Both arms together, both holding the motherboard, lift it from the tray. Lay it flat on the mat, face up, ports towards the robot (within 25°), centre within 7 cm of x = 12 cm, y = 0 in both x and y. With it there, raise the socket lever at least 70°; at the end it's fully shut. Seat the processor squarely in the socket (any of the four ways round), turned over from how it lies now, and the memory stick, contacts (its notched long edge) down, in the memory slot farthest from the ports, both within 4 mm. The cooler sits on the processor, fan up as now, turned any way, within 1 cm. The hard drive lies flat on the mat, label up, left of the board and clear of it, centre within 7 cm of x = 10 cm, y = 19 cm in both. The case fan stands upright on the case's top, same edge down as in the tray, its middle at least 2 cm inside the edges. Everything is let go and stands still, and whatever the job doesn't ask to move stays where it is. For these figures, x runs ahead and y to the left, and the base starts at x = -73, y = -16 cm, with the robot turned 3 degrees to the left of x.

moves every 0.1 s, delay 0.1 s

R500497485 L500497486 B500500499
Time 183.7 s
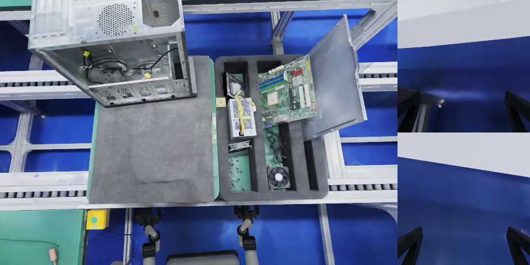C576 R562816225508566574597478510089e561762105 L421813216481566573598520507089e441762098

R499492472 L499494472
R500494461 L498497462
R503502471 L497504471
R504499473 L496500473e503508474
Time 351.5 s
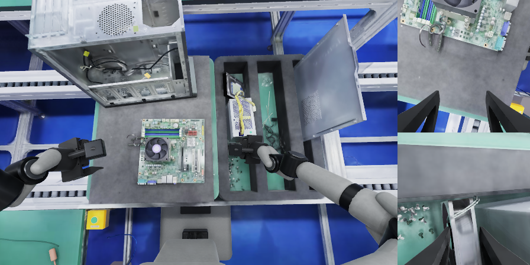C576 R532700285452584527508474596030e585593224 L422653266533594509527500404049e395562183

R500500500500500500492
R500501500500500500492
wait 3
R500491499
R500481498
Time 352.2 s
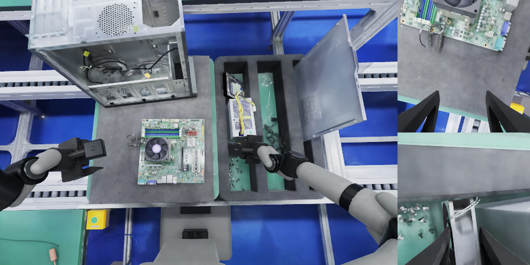C576 R532700285452584527508474596029e586591222 L422653266533594509527500404049e395562183

R502462497
R501448498500500501485
R501439500501500500492
R503439499501500499492
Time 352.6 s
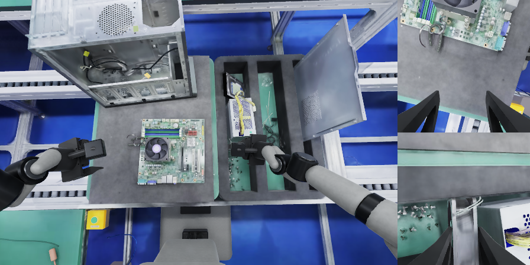C576 R532683283453584526508475596027e586581214 L422653266533594509527500404049e395562183

R498438499501500500492
R495438502
R488439507501499501490
R484439512
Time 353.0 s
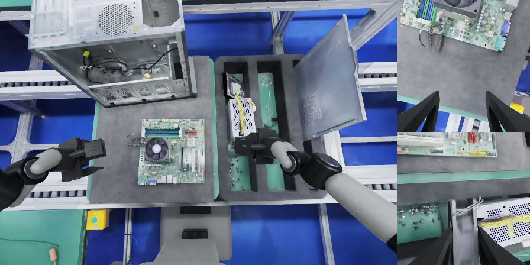C576 R530661282452584525508476597027e586570204 L422653266533594509527500404049e395562183

R480439515502497500490
R477441514501496500490
R477443515501497500490
R474442513502496501490
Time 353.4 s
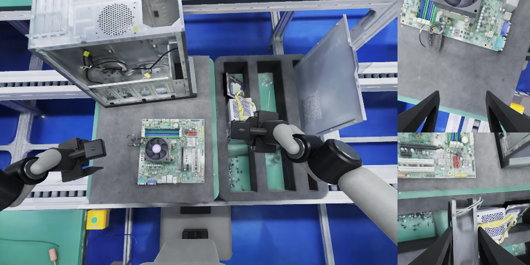C576 R523638288452584524506475597027e584564201 L422653266533594509527500404049e395562183

R473443512501496501490
R474443513501496500490
R473443513501496500490e495493516
R477444514e495494518
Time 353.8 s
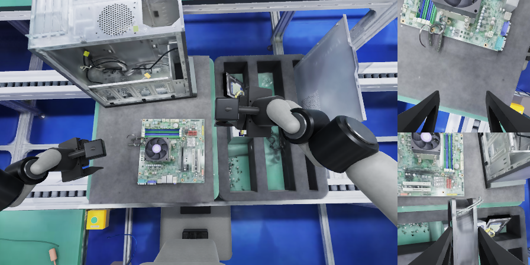C576 R513615293451584523502475597027e581560205 L422653266533594509527500404049e395562183

R475447512500497501490
R476452511499497501490
R472447516501497500490
R467445518502496500490
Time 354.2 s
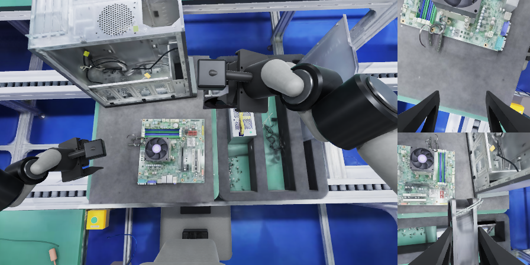C576 R504595299450584522500475597027e577558214 L422653266533594509527500404049e395562183

R461454521501496501490
R459460523
R462469521
R465475517
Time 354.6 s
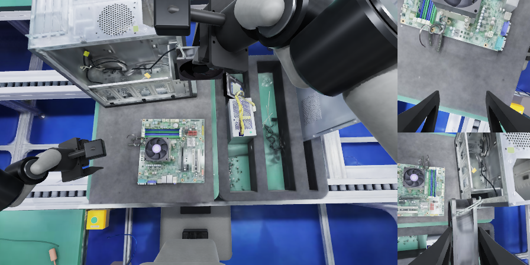C576 R490580309449584521498475597027e567555227 L422653266533594509527500404049e395562183

R469479516
R478484510
R478486512
R478488517
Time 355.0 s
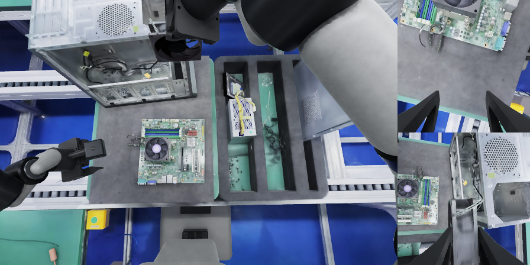C576 R482575315449584520498475597027e557554236 L422653266533594509527500404049e395562183

R477489518
R480492508
R484493507
R488494508
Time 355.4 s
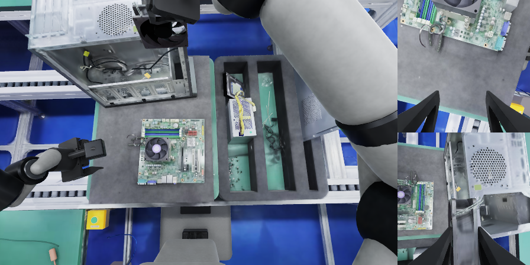C576 R475574322449584520498476597027e549554241 L422653266533594509527500404049e395562183

R490495509
R489497506e490505509
R490497504e492504508
R493499504
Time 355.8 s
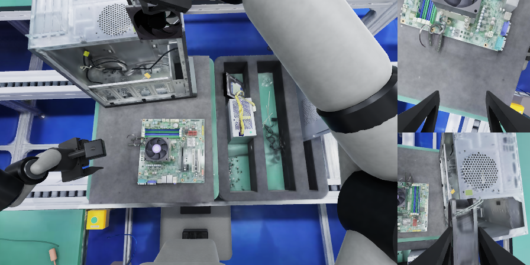C576 R472573325449583521497474597027e545555243 L422653266533594509527500404049e395562183

R494499504
R494498504
R492497503
R494496501
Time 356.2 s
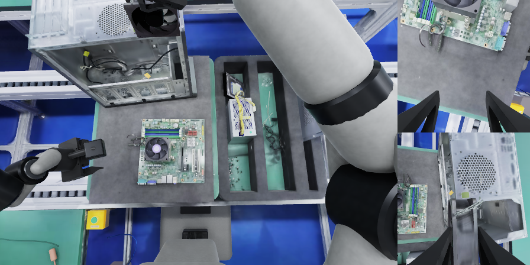C576 R471574328450584521498475597027e543556245 L422653266533594509527500404049e395562183

R496495499
R497495498
R497495499
R498495499
R497495498
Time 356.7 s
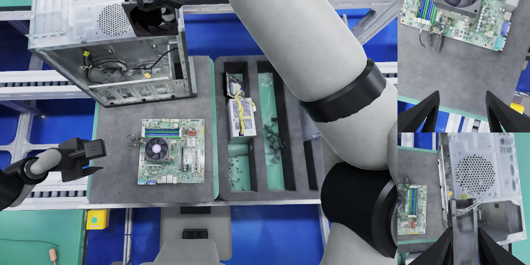C576 R471574328449584521498475597027e542556245 L422653266533594509527500404049e395562183

R498496499
R499498499
hold
hold
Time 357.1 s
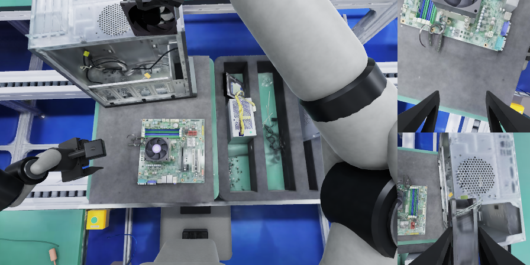C576 R470574328449583520497475597027e542556246 L422653266533594509527500404049e394562184

hold
B502504500
B505509500
B507513500
B509516500
B509516500
B510516500
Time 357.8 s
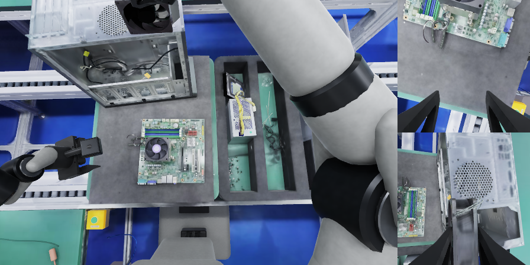C576 R467574329449583520497475597027e539556247 L418653267533594509527500404049e391562185

B510516500
B510517500
B510517500
B509517500
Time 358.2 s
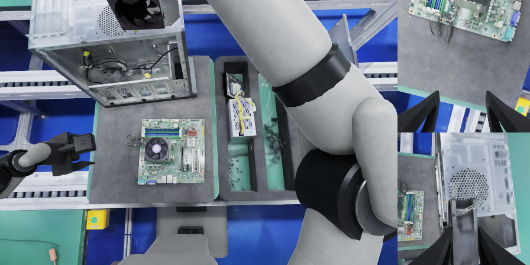C576 R462574332449583520497475597027e534556250 L414653270533594509527500404049e387562188

B509517500
B509517500
B510517500
B510516500
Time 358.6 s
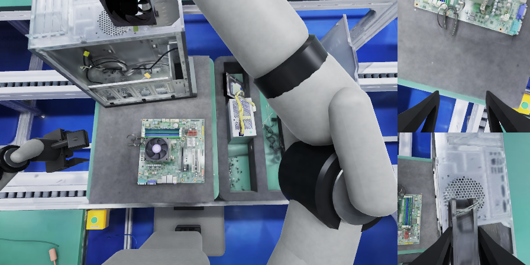C576 R458574334449583520497475597027e530556252 L409653272533594509527500404049e383562190

B510516500
B510516500
B509517500
B509517500
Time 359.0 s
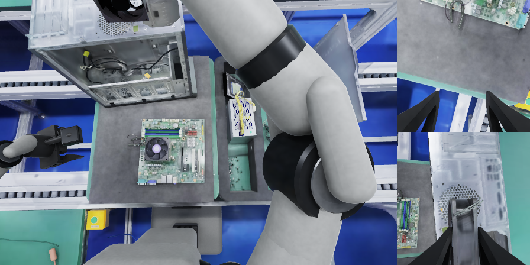C576 R454574337449583520497475597027e526556254 L405653275533594509527500404049e378562192

B509517500
B507512500
B505508500
hold
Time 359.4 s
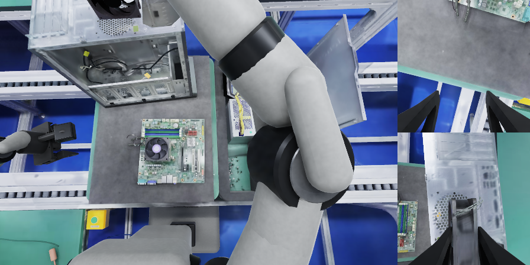C576 R450574338449583520497475597027e522556256 L401653276533594509527500404049e375562194

hold
hold
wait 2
R498503500497500499490
R497506499495500499490
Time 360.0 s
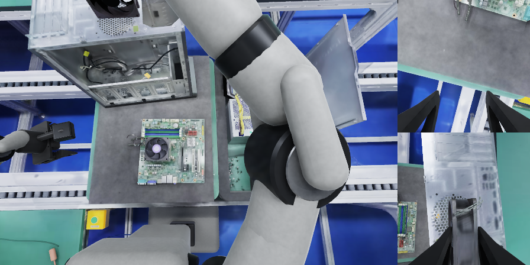C576 R449574338449584519497476597027e521556257 L401653277533594509527500404049e374562194

R497505499496500500490
R497506499496501500490
R498507500495501499490
R498506500496501499490
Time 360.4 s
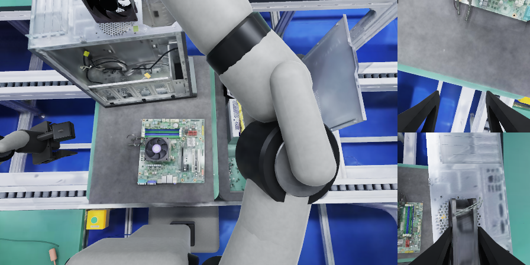C576 R448576338449585514496482598027e518556257 L401653277533594509527500404049e374562194

R498506500497501500490
R499507500496501500490
R501509500497501500490
R501510501
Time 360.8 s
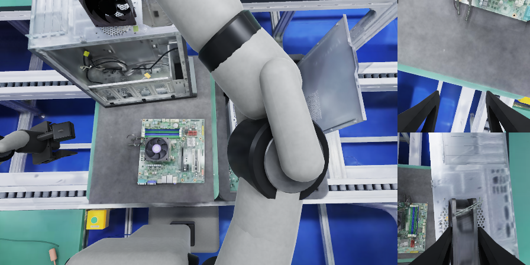C576 R447577338449586511496485599027e517556258 L401653277533594509527500404049e374562194

R502511502
R502512501e501500499
R503512501e501500499
R503512501
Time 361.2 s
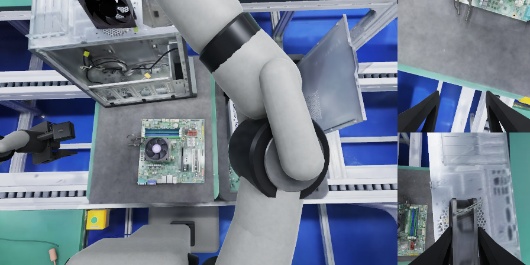C576 R446578338449585512496484599026e517556258 L401653277533594509527500404049e374562194

R503513501
R504515502
R504515502
R500500500500500500490
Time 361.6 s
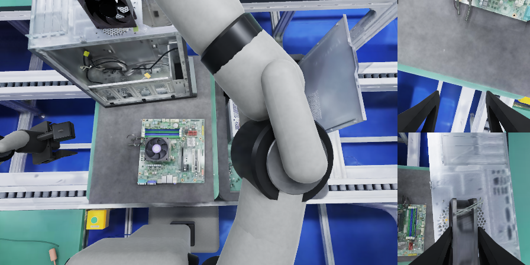C576 R446578338448585513496483598026e518556257 L401653277533594509527500404049e374562194

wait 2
R501503500
R501503500500500500521
R501503501500500500521
R501502500500500500515
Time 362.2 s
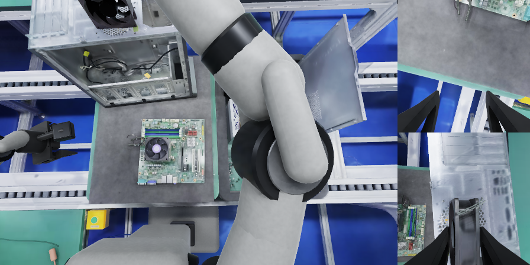C576 R446578338448585513496483598044e518556257 L401653277533594509527500404049e374562194

hold
hold
hold
hold
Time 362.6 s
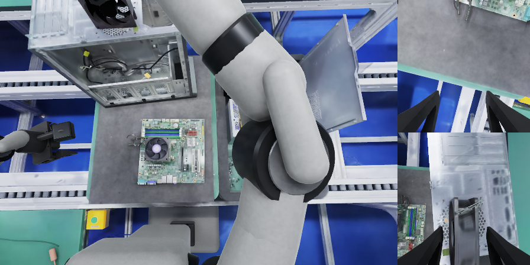C576 R446578337448585513496483598045e518555257 L401653277533594509527500404049e374562194

R507489498 L503497503501493496500
R515477497 L505495505501487492500
R524476490 L506495505501485491500
R530480486 L506495505501486492500
R527489487 L505497503500490494500
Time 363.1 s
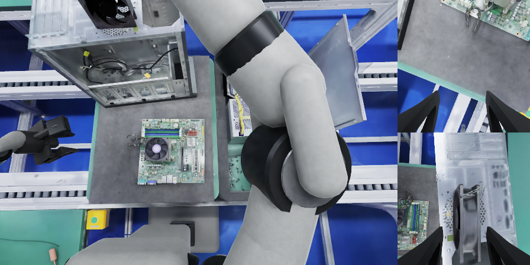C576 R454571334448584513496483598045e523553254 L403651279541590517544498410049e374563193

R526498485 L504498503500491495500
R527505480 L505497503501490495500
R531505479 L505497503500489494500
R524502490 L503498502500493496500
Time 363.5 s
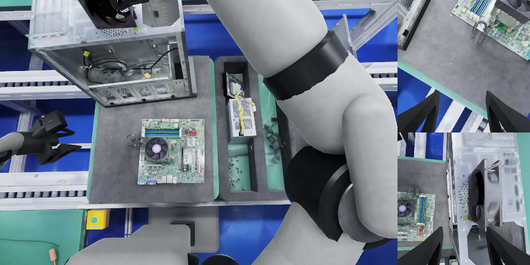C576 R464572326448585512495483598045e534552247 L405649280545586524555494417049e374563191

R523503490 L503498502500493496500
R524506483 L504497502500491495500
R531507480 L505497503500489494500
R523503490 L503499502500493496500
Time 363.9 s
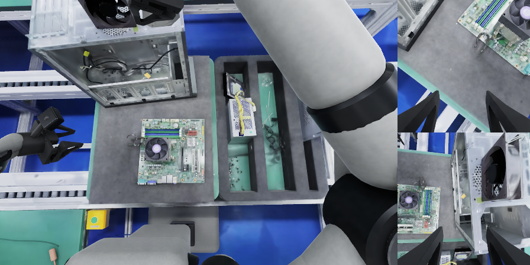C576 R474573320448585513495483598045e542552239 L406648282547583530564491424049e374563191

R521505489 L503499501500494496500
R522508482 L504497503501491495500
R530509479499501500500 L505496504501489494500
R523504490 L504498501500493496500
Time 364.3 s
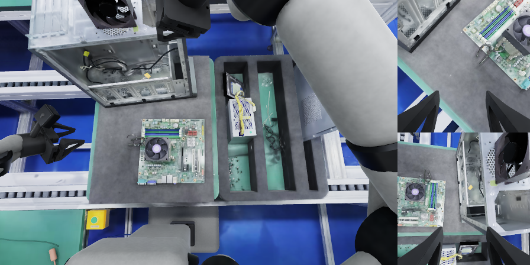C576 R483576313448585513496483598045e549553231 L407647283549579537572488432049e373564190

R519508488499502500500 L503499501500494496500
R520514481 L504498503500491495500
R527517478499502499500 L505496504500489494500
R520508489 L504497502500494496500
